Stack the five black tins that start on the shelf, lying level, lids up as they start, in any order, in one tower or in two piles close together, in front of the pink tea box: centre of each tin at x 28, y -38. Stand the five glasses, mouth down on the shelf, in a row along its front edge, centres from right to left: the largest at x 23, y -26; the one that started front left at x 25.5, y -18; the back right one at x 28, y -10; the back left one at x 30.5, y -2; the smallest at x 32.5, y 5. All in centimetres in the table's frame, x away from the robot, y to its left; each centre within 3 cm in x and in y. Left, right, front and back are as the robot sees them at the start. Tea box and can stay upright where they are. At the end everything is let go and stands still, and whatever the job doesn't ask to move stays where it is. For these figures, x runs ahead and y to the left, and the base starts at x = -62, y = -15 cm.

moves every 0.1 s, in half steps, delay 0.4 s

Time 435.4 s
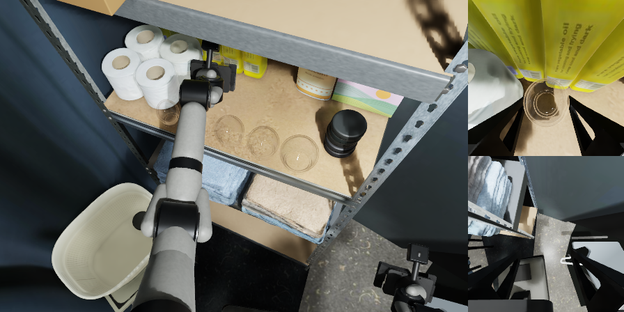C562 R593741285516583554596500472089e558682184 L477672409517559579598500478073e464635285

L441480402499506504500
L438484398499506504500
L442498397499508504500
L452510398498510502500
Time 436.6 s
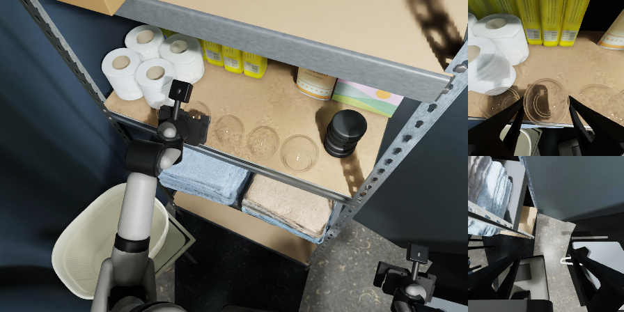C562 R593741285516583554596500472089e558682184 L463671368528559575594499466073e437663256

hold
hold
L498498502500502502514
L500498502500502502513
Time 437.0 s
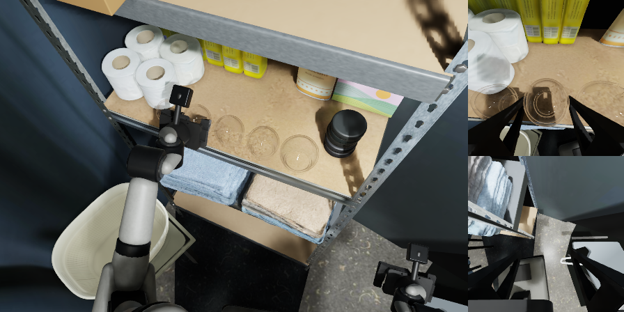C562 R593741285516583554596500472089e558682184 L463672368528559576594499466073e436664254

L498500500500500500509
hold
hold
hold
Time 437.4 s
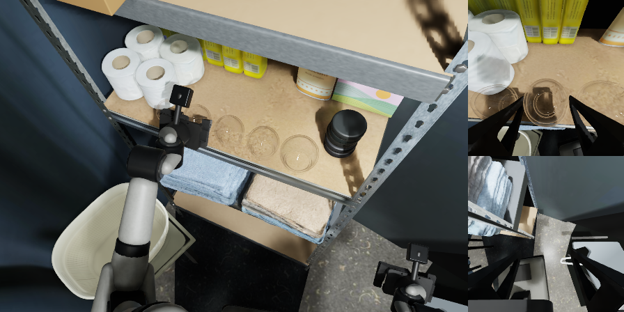C562 R593741285516583554596500472089e558682184 L463672368528559576594500465083e436664254

L494486487
L490472475
L487452464500504502500
L486442460498506502500
L492428471498512502500
L500422484498518500500
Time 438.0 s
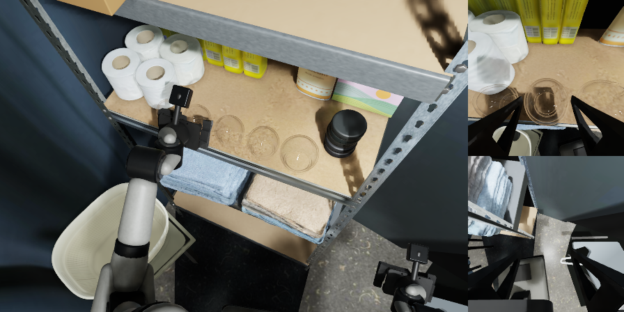C562 R593741285516583554596500472089e558682184 L462670367528558576594500465084e435663254

L504424497502518502500
L501432506504516501500
L505468503500510500500e475462510
L500488502e484478502
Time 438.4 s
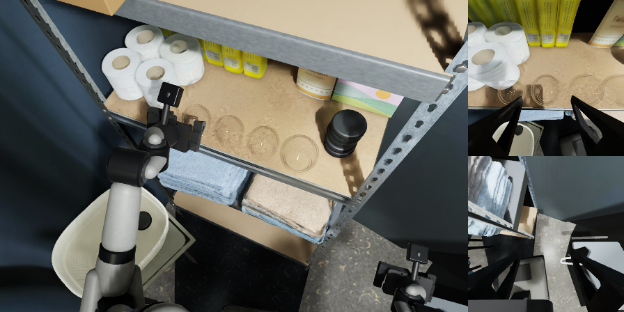C562 R593741285516583554596500472089e558682184 L460659361534560573591499458084e430659253

L496496501
hold
hold
hold
